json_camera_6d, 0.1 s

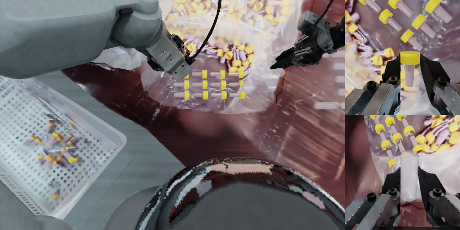R 258 -130 742, -63 26 73, 36 -73 58, 20. L 13 -131 767, 27 10 96, -75 65 14, 22. Camera 1233, 0 -29 -96
{"right": {"position": [0.258, -0.130, 0.742], "rotation": [-0.686, -0.630, -0.364, 0.365, -0.731, 0.577], "gripper": 0.020}, "left": {"position": [0.013, -0.131, 0.767], "rotation": [0.609, 0.753, -0.248, -0.747, 0.650, 0.138], "gripper": 0.022}}

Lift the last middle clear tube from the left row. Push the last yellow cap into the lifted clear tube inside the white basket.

{"right": {"position": [0.230, -0.139, 0.738], "rotation": [-0.572, -0.723, -0.387, 0.404, -0.659, 0.635], "gripper": 0.000}, "left": {"position": [0.021, -0.122, 0.761], "rotation": [0.485, 0.849, -0.211, -0.829, 0.523, 0.199], "gripper": 0.000}}
